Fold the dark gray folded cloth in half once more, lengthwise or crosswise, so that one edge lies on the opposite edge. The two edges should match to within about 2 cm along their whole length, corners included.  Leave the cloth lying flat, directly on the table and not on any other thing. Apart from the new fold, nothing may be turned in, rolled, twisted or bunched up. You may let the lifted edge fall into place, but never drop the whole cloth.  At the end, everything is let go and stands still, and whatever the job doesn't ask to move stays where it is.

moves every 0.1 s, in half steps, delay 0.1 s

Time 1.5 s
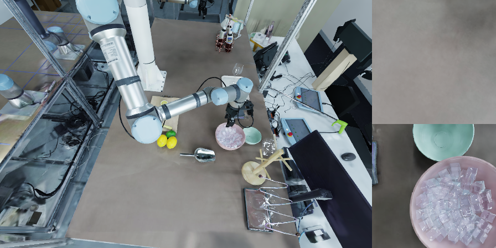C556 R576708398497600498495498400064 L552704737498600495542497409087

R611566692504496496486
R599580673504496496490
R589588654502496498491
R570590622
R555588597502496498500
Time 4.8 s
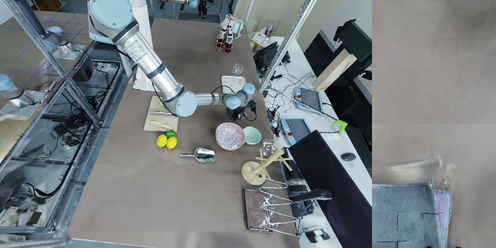C556 R604748431501600501500501400018 L552704737498600495542497409087

R495506492498500502482
R489500491498500502486
R489502493500500502490
R491502493500500502491
R491502493500500500491
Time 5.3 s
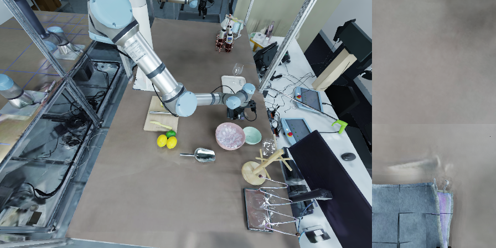C556 R603748431500600500500500400009 L552704737498600495542497409087

R493502493
R495502494
R495502494
R498502496
R498502496
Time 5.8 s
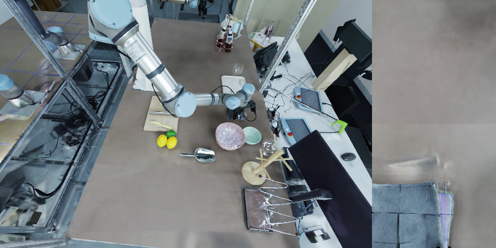C556 R603748430500600500500500400009 L552704737498600495542497409087

R498502496
R498502496
R498502496
R498502496
R498502496
R498502496
R498502498
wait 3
R500494500494500501491
R502486502488500501491
R503468508480500502491
R503452514474500500491
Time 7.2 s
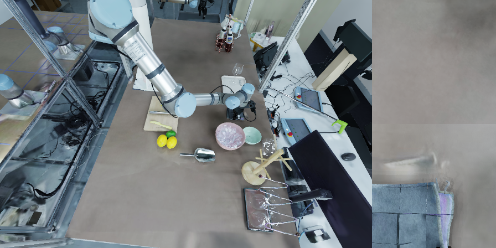C556 R602747429500600496499496400009 L552704737498600495542497409087

R503436534468500501491
R505428550462500500491
R502432568458498500491
R504438584454498500491
R503456596452498501491
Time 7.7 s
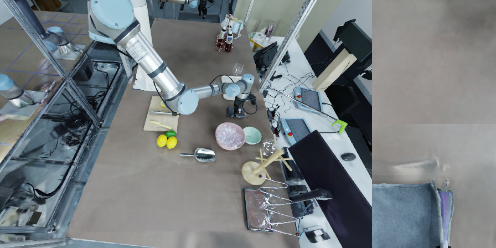C556 R602739435499598478499478402009 L552704737498600495542497409087

R502470606452498501491
R502490604452500499491
R502508600454500500491
R503522590456500500491
R502532580460498500491
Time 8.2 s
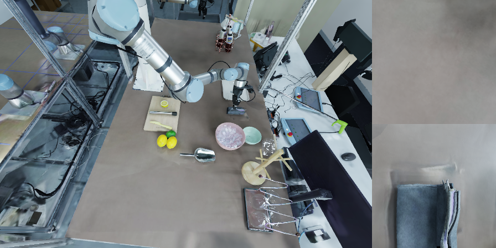C556 R603737449499589454499454411009 L552704737498600495542497409087

R500534566466498499491
R501536552472498499491
R500530538478500500491
R499526528484500500491
R500518516490500501491
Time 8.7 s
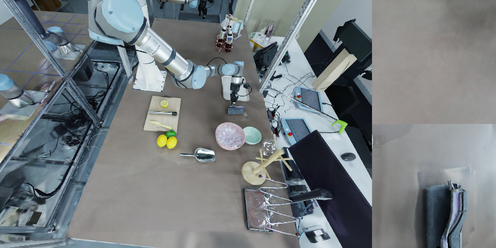C556 R603742456499580440499440420009 L552704737498600495542497409087

R501508514
R501502512
R501500510
R501498510
R503498510
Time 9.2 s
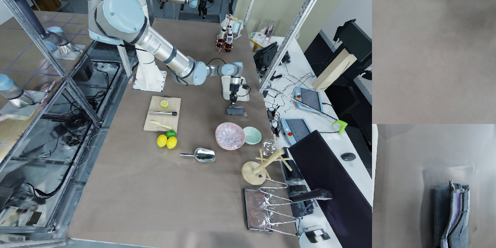C556 R603744457499579438500438421009 L552704737498600495542497409087

R503498510
R503498508
R503498508
R501498506
R501498506
R501498506
R501498506
R501498506
R501498506
R500498504
R500498504
R500498504
hold
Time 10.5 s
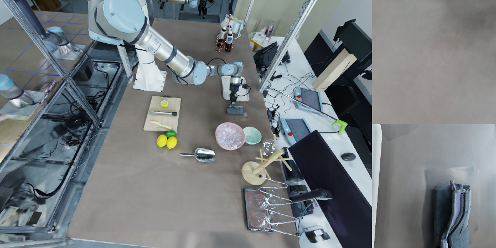C556 R603743458499579438500438421009 L552704737498600495542497409087

hold
hold
R500500504500500500514
R501500508500500500509
R502498516500500500515
R500498522500500500515
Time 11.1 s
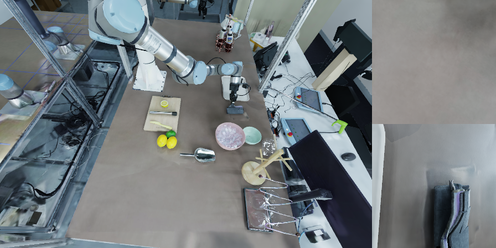C556 R603743459499579439500439421018 L552704737498600495542497409087

R497484530500500500506
R493472537502500500505
R477448536516500500519
R463426536534500499518
R452418523544500500534
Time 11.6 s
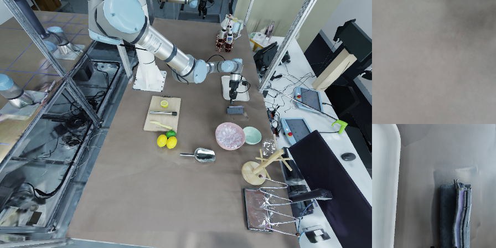C556 R601738466500583444500444417031 L552704737498600495542497409087

R446414505548502499534
R442414498550500499535
R437418492550500499531
R432420486552500499532
R430422483552500499529
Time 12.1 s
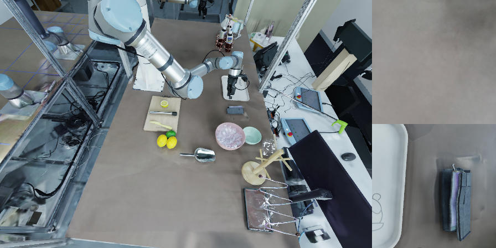C556 R593727467500594465500465406071 L552704737498600495542497409087

R438434482544500500516
R448446483536500501514
R466462485524500500500
R481476488516500500500
R491488489508500499500
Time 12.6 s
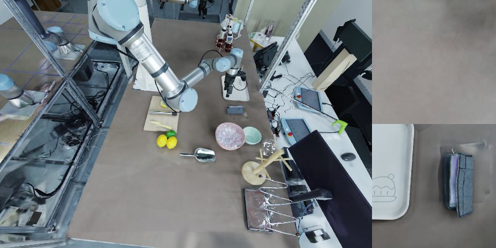C556 R585718466500599484500484401087 L552704737498600495542497409087

R497494490
R499498490
R501500490
R501500490
R503500492
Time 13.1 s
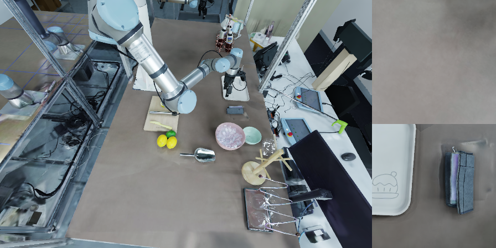C556 R584718466500599486500486401087 L552704737498600495542497409087

R503500492
R503500492
R503500492
R503500492
R503500492
R501500492
R501500494
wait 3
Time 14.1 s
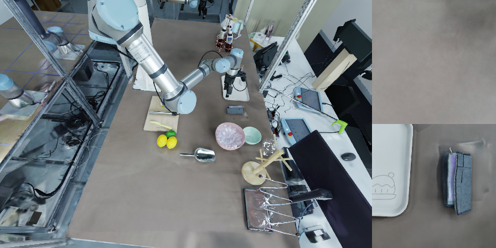C556 R584717465500599486500486401087 L552704737498600495542497409087

hold
hold
hold
hold
hold
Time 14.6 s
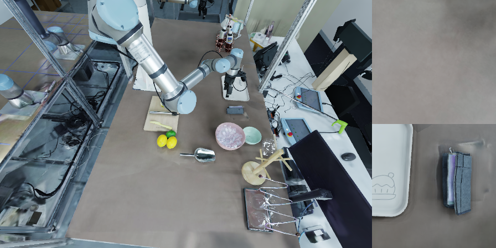C556 R584717465500599486500486401087 L552704737498600495542497409087

hold
hold
hold
hold
hold
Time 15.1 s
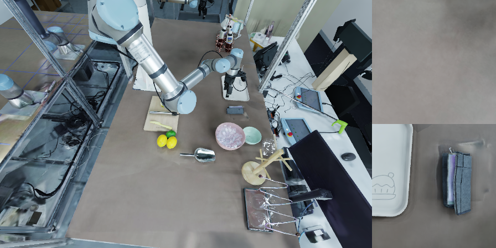C556 R584717465500599486500486401087 L552704737498600495542497409087

done
